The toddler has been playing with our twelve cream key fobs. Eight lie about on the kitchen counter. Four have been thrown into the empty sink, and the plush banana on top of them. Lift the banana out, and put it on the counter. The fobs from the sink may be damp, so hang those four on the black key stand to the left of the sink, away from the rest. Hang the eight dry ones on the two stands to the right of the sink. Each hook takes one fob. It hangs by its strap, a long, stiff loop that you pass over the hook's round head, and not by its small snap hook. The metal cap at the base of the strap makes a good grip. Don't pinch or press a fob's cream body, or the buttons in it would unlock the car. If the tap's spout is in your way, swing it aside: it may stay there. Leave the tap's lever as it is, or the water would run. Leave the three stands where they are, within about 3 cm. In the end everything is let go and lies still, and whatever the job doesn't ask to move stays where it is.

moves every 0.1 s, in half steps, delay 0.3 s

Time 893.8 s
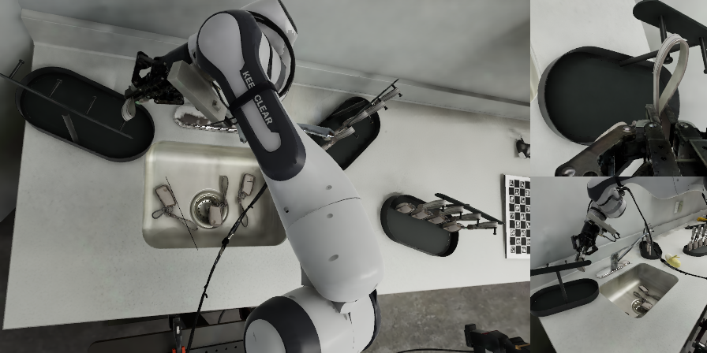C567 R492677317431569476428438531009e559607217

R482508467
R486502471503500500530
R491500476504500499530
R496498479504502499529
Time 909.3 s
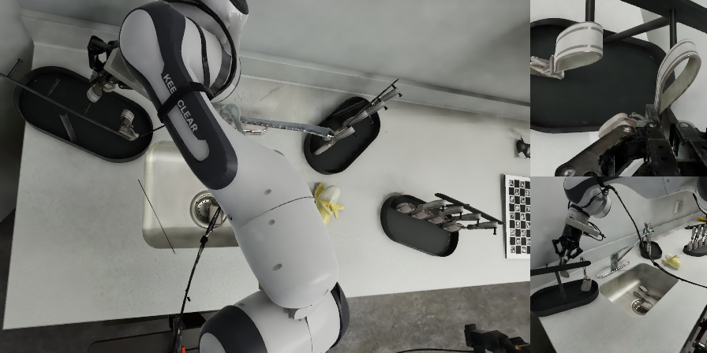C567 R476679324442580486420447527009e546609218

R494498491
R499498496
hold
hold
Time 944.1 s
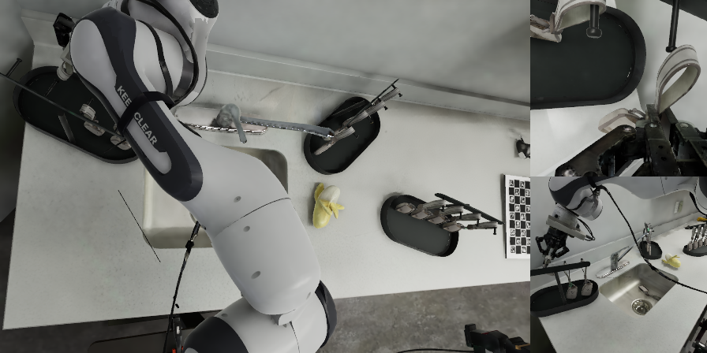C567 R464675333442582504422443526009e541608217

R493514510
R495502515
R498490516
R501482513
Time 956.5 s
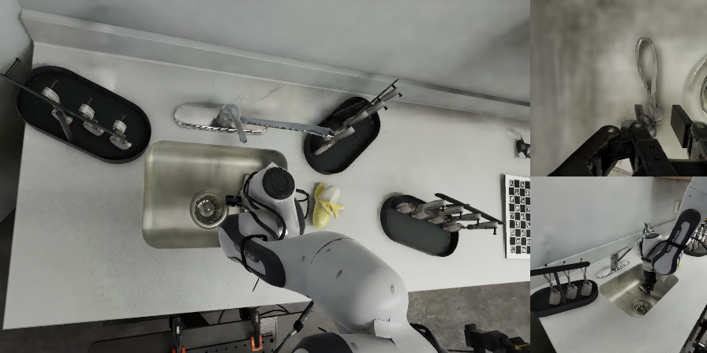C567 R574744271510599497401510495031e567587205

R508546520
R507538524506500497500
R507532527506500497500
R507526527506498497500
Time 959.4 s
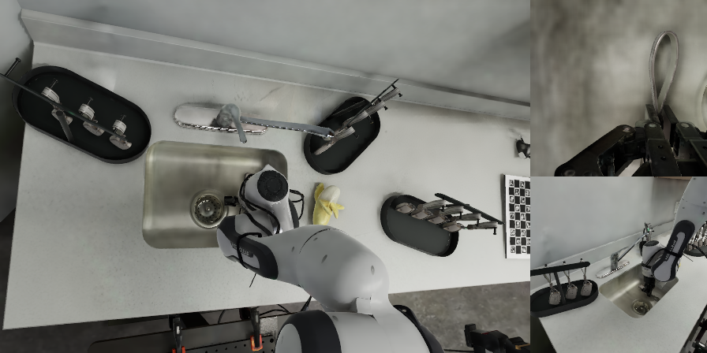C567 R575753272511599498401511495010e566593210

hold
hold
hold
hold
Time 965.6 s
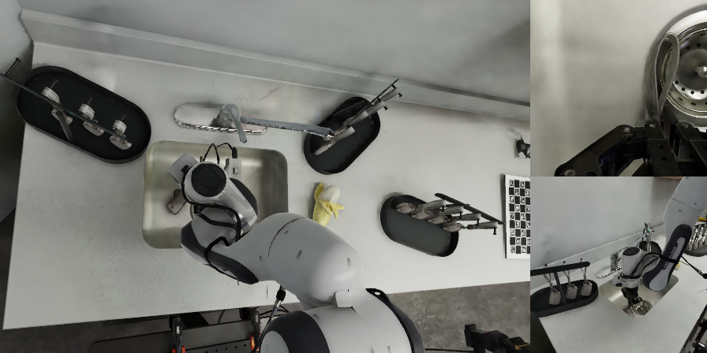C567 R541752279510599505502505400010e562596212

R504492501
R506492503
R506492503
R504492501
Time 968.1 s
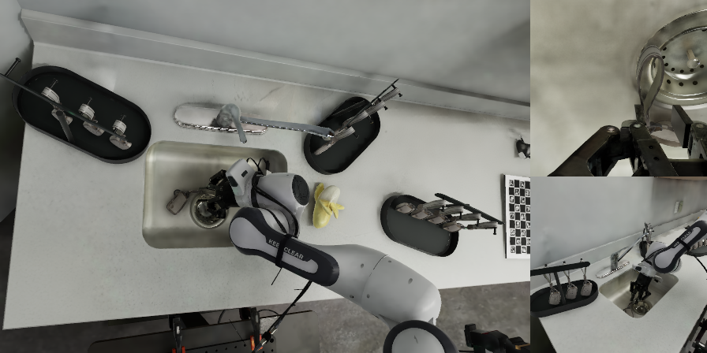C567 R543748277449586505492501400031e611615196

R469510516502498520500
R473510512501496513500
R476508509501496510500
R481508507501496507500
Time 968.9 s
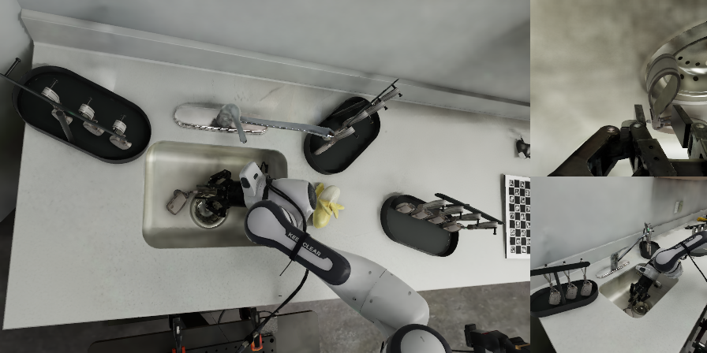C567 R541750279432573508489501401031e621632188

R482506504500496506500
R484506504
R490504504
R494502503
hold
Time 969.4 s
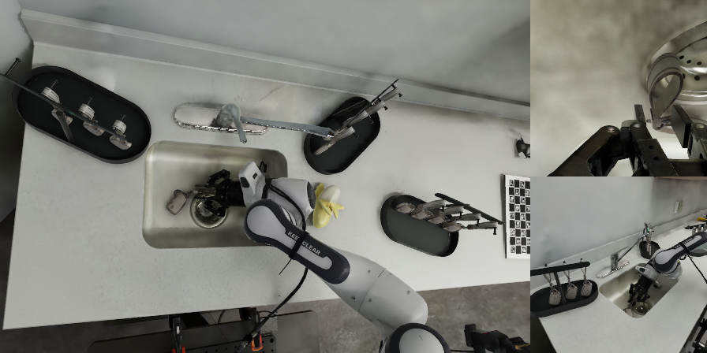C567 R540750279431572508490501401031e620633189

hold
hold
hold
hold
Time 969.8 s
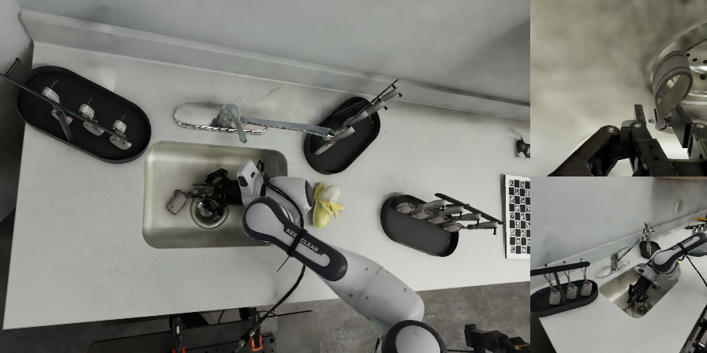C567 R539751280430571507490501400031e620634189

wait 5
R503498497500500500469
R503498497500500500469
R503498497500500500472
R503498497500500500482
R503498497500500500490
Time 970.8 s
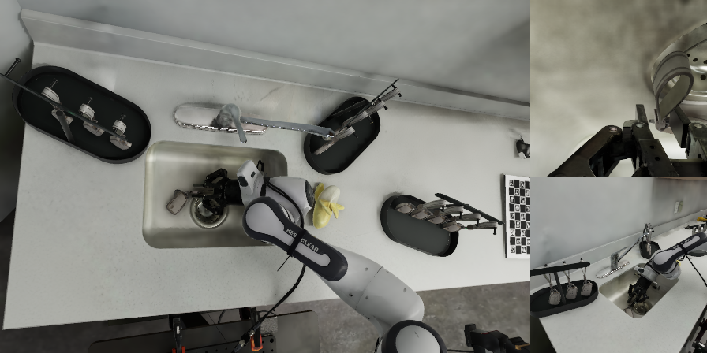C567 R539751280430571507490501400023e620634189

R501498499500500500490
R500498497500500500490
hold
hold
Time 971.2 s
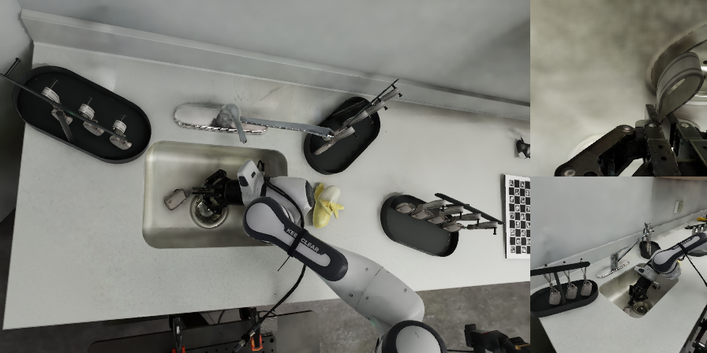C567 R539751280430571507490501400010e620634189

hold
hold
hold
hold
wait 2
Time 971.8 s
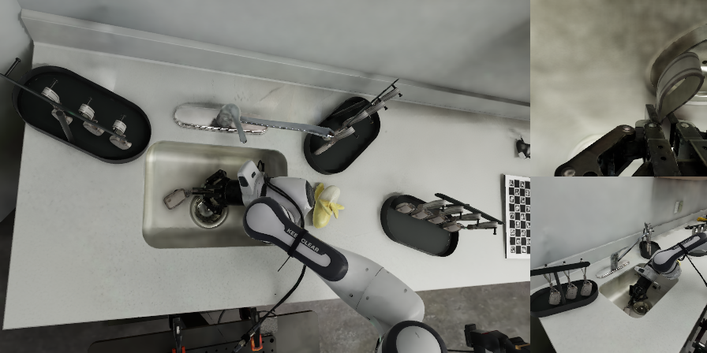C567 R539751280430571507490501400010e620634189

R501494501502500490490
R501486501503500483490
R500468503506500463490
R500454506510502444490
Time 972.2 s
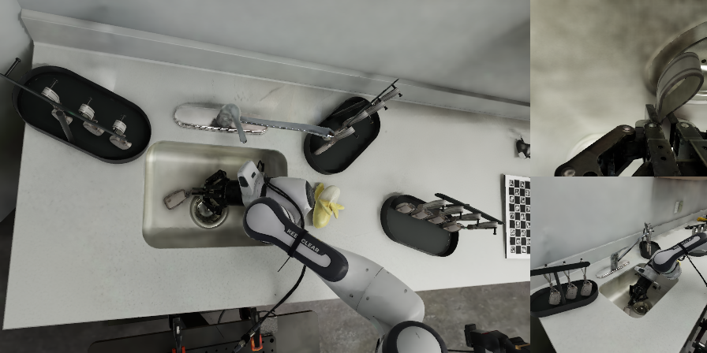C567 R539751279430571507490501400010e620633189

R501434504513502427490
R501410504514502414490
R501368507513508418490
R503328514513516424490
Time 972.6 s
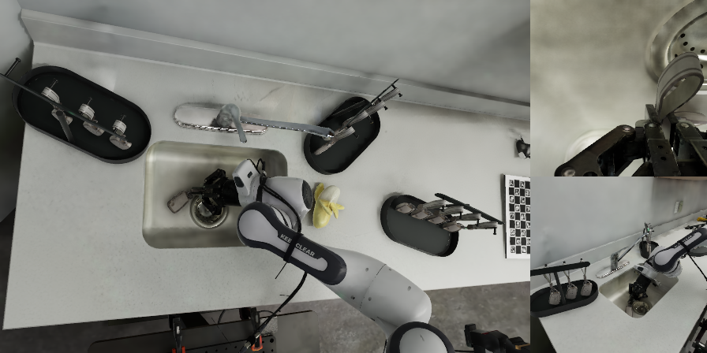C567 R538747279439579509491505401010e615622192

R500296520512530444490
R497288517509542463490
R487300512502556484490
R476316512496564501490
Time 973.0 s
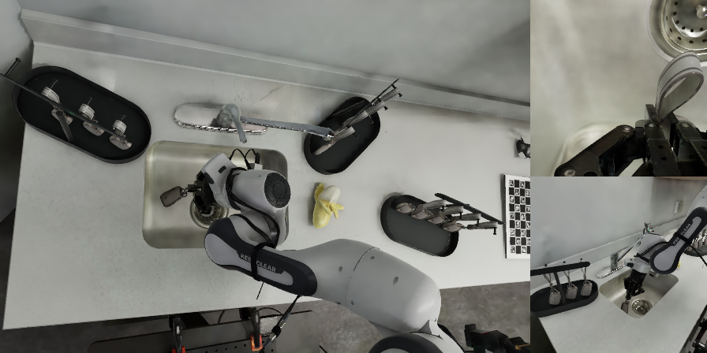C567 R533731281470594513492511401010e591592199

R451340536490570515490
R431358561487572527490
R419390603482576536490
R410414640479580545490
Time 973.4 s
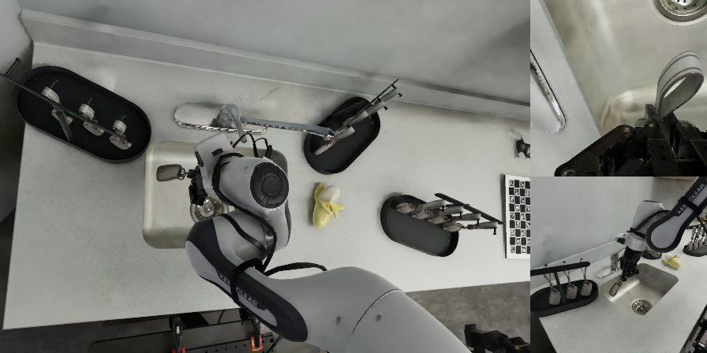C567 R529701284481596520468513406010e574570187

R411430667474582553490
R409444682469584560490
R398456682464582563490
R386462679459580564490
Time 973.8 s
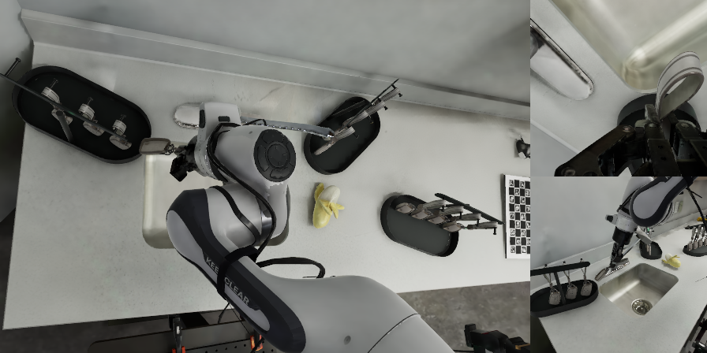C567 R518683295475594521435499424010e569567184

R363476663454578561490
R345484650451574559490
R329498631452570551490
R324508620452566546490
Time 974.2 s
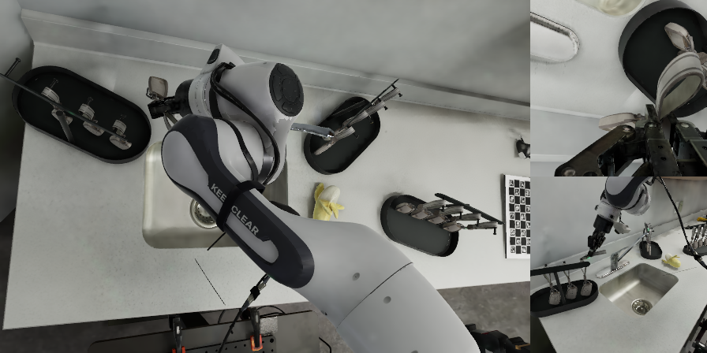C567 R504673316457588521415468458010e568577197

R326518604455560537490
R330526595458554529490
R356532578467544521490
R380536566474536514490
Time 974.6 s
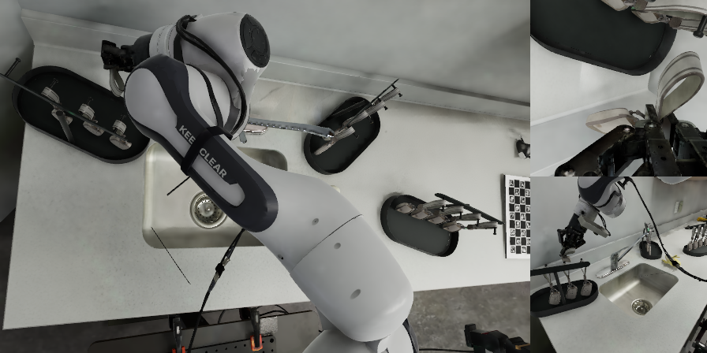C567 R479669331442579519419442496010e559592210

R414538549481526510490
R440536541487522507490
R464534535490516504490
R477532528493512501490
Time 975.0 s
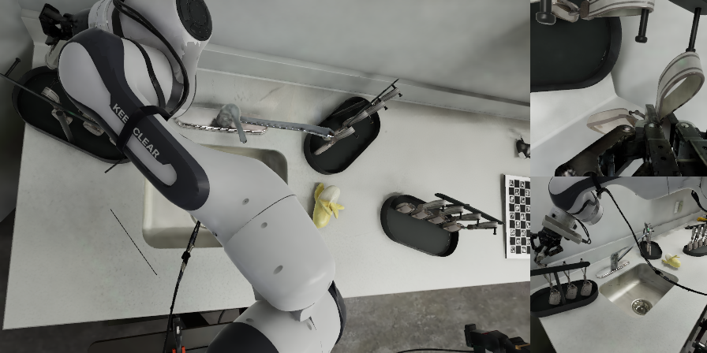C567 R456671337437576518427435520010e544606216

R485530522494510500490
R488528520496510499490
R494528520497510497490
R498526518497508497490
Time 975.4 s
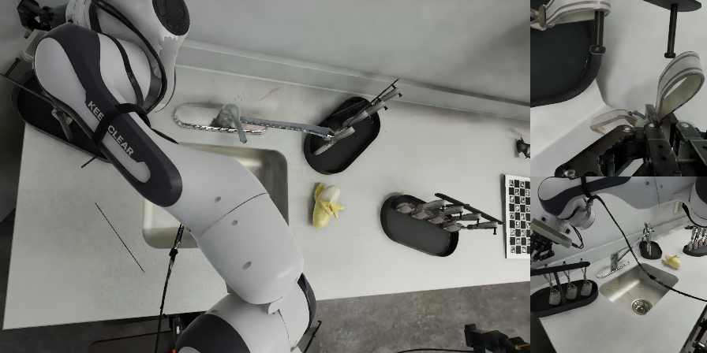C567 R449672339436575518430433525010e538613218

R501526518497508497490
R503526517497508497490
R504526516497508497490
R503526514496508496490
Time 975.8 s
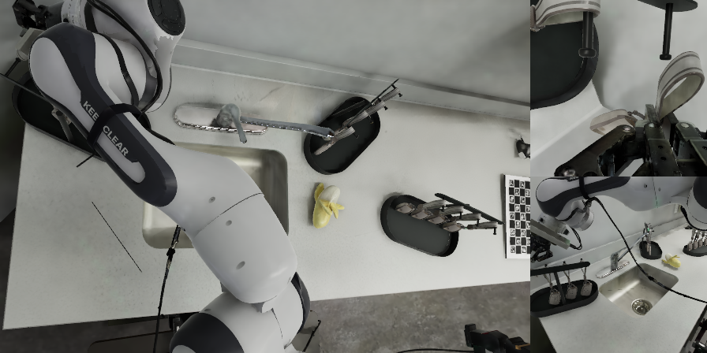C567 R447673340435574518430433525010e536615218

R504520516497508497490
R504506518501506499490
R508492520
R510482516
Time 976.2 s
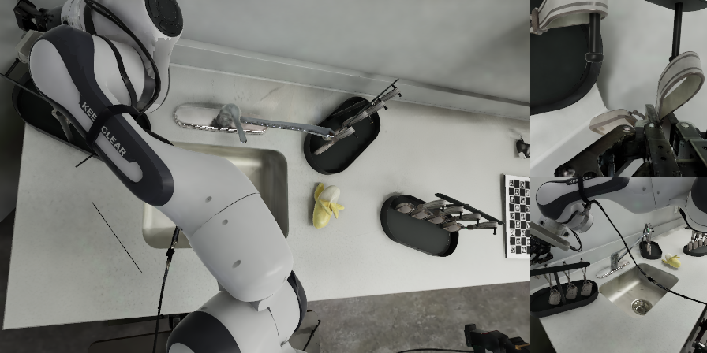C567 R447676339436575517430434528010e536617218

R508484511
R504490504
hold
R499502496
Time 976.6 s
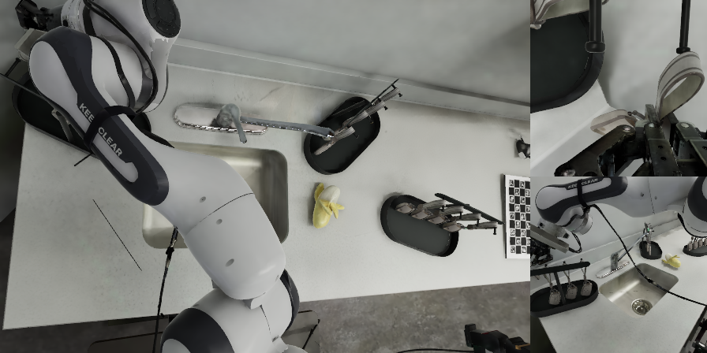C567 R448677341437575519430434529010e534619218

R497502494
R499502496
R499502496
R500502497
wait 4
R494502494
R490504493
R487504490
R486502488
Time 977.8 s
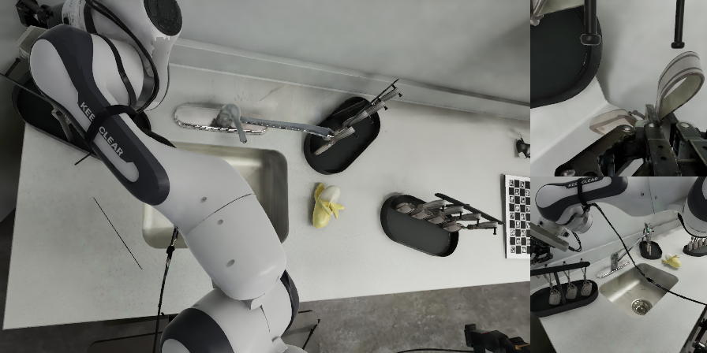C567 R448676342437575519430434529010e534619218

R490498493
R494494497
R496490501
R497490503
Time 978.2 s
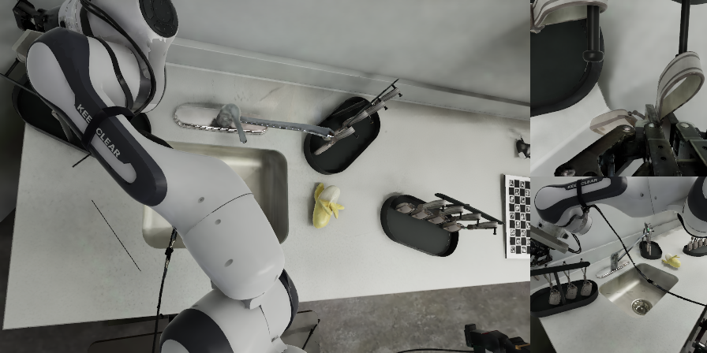C567 R446678340437576518430435529010e534619218

R499490504
R499490504
R499490501
R500492497
R503496497
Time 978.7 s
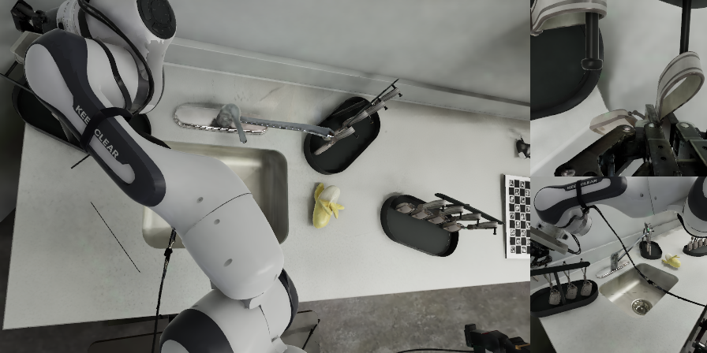C567 R446678340437575518430434529010e534619218

R503498497
R500500494
R497504491
R494506491
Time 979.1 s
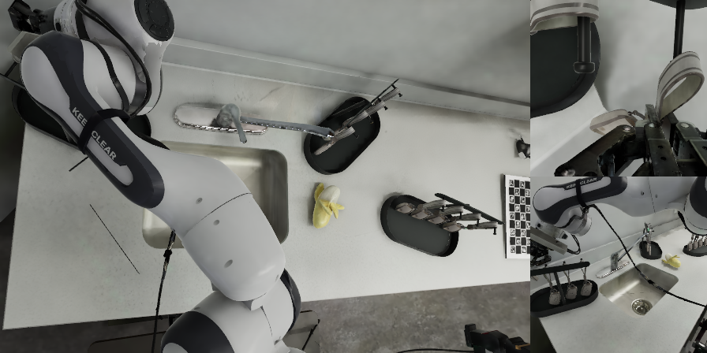C567 R445677340437575519430434528010e534618218

R493506490
R494504491
R497502494
hold
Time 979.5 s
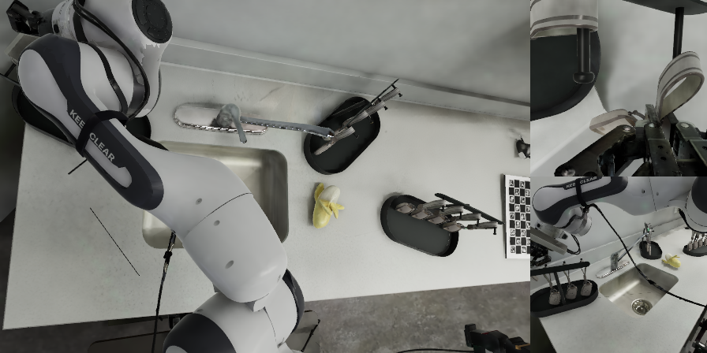C567 R445677339437575520430434528010e535616218

hold
hold
hold
hold
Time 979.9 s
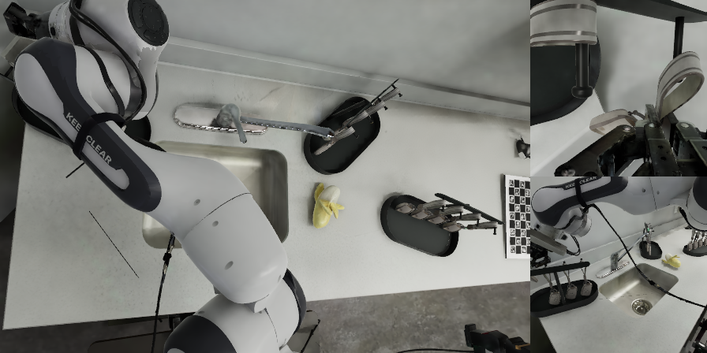C567 R444677338437576520430435528010e535615218

hold
hold
hold
R493502496497498503490
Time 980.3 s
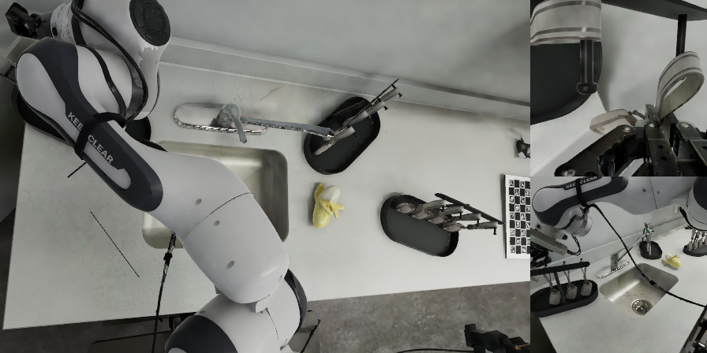C567 R444677338437576519430435529010e535615218

R489506491494496503490
R482510484490492504490
R478514477486488505490
R476516478487488507490
R476516484489488508490
R478514491493490507490
R482512495494492506490
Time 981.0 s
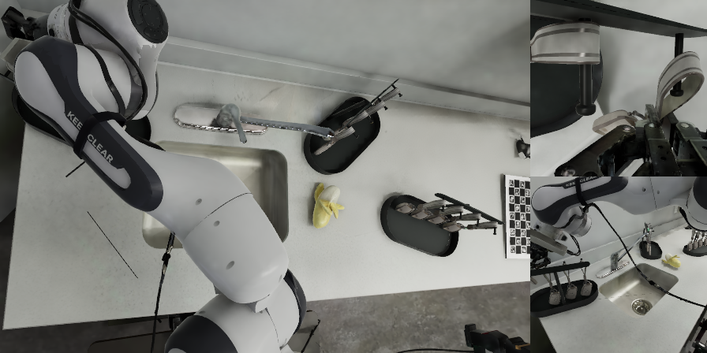C567 R443678335436576514430435530010e535615218

R484508501497494506536
R489506503499494504536
R489506503499494504535
R490506504501494504526
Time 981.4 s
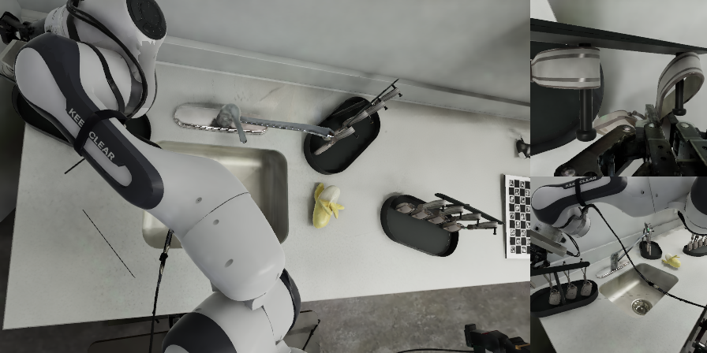C567 R441679332435575509430436531010e534617218

R491506506501494504516
R493508504500494503507
R504498518504500501500
R519482534511506500500
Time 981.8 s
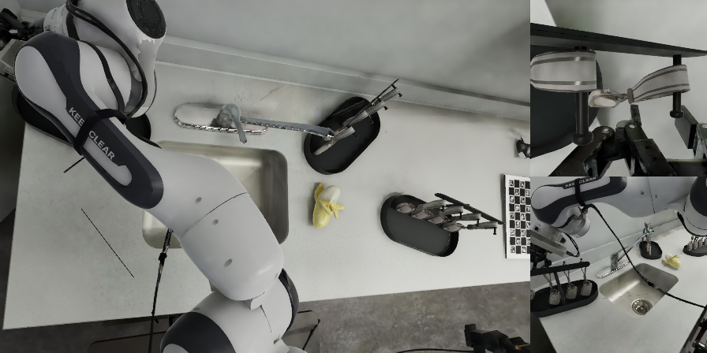C567 R440679331434575508430435531042e534618218

R547456552518512496500
R570436563527518493500
R605410554523518492500
R632388534519512490500
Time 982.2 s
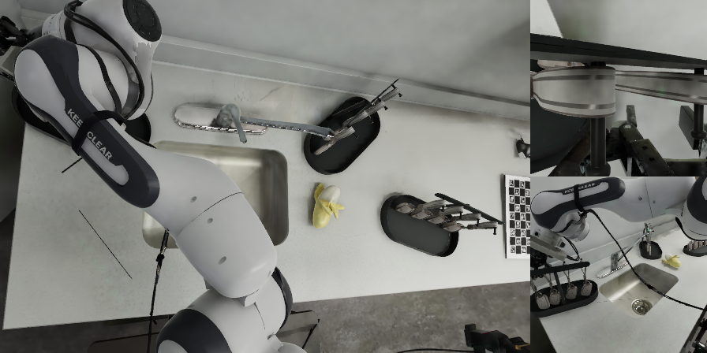C567 R439683331434575506430435530045e533620218

R646370496513508490540
R648360463509506492540
R631366426506504492540
R621380400504504490531
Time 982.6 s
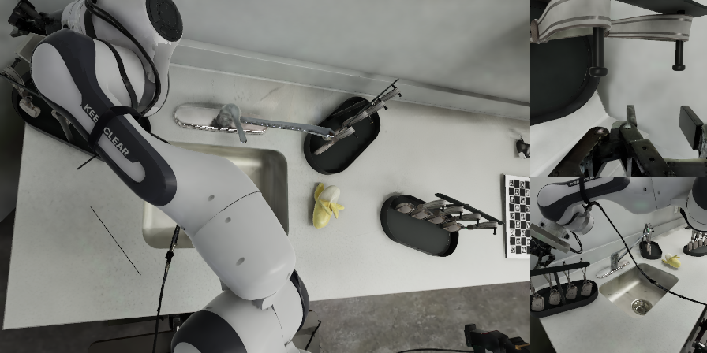C567 R449674338435574517432433529047e539613217

R602404393504504490521
R591428398506504489512
R576454418506506489500
R565470438506506489500
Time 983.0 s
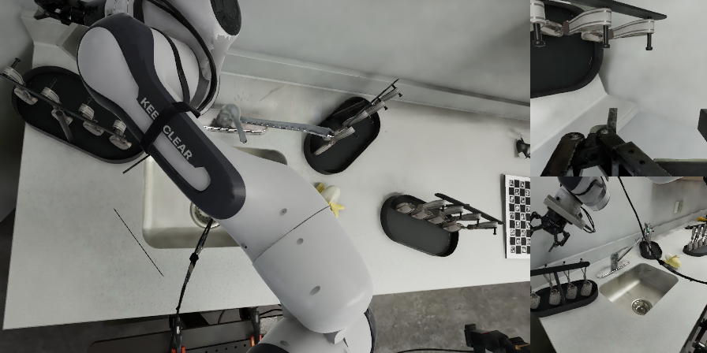C567 R464655333434573517433432529080e551594211

R550484460506506489500
R541490477507506490500
R533492488507506493500
R530490493509506494500
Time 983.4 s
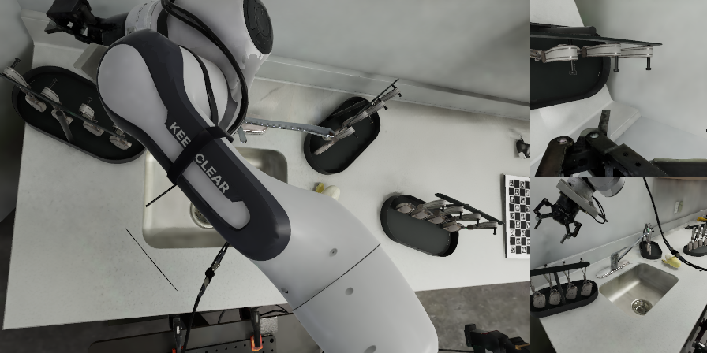C567 R471647322434574516432433529088e558581202

R530488499509508494500
R530486499509508494500
R526488495506506494500
R517492492
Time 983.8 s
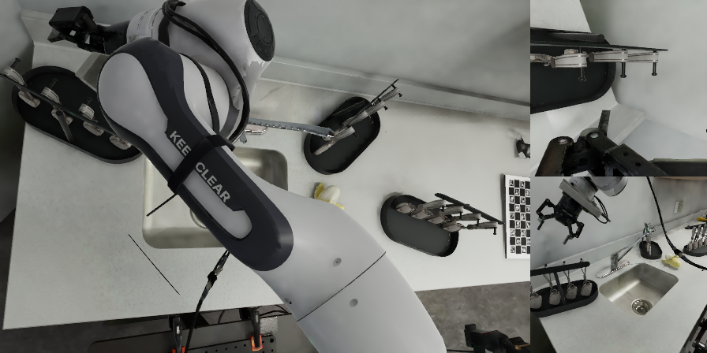C567 R472648320435575516431434529088e558579200

R507496493
R501502496
R497504500
R497504503
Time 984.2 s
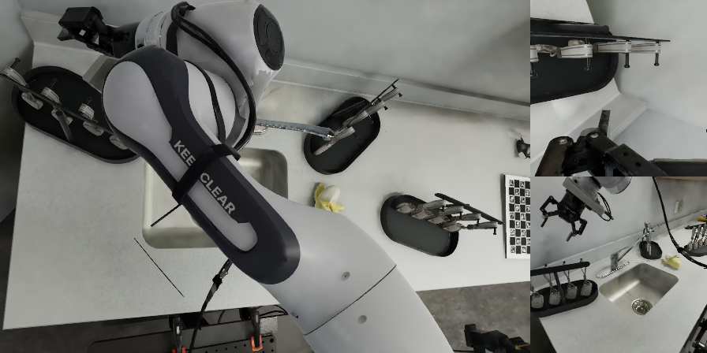C567 R475646320438575521430434529088e559576197

R497502506
R497500506
R497500506
R497500506
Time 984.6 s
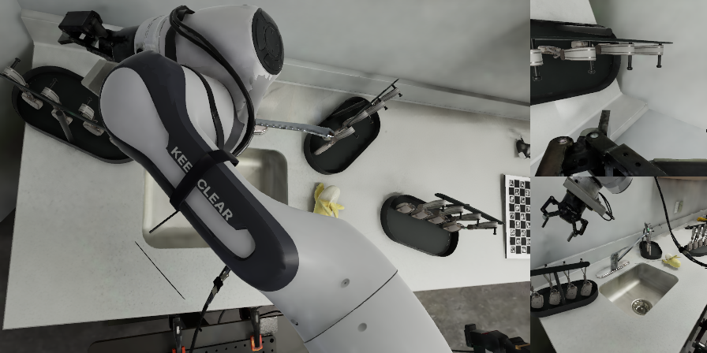C567 R475646319438576521430435529088e558575196

R497500506
R497500506
R497500506
R497500506
R497500506
R497498506
R497498506
R497498503
R496498501
R496500499
R496500499
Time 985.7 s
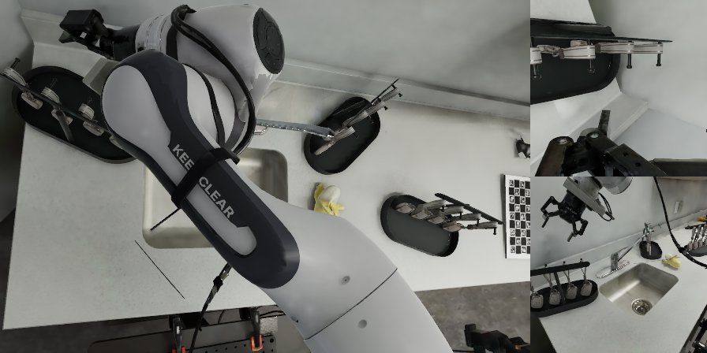C567 R476646320438576521430435529088e559576197

hold
hold
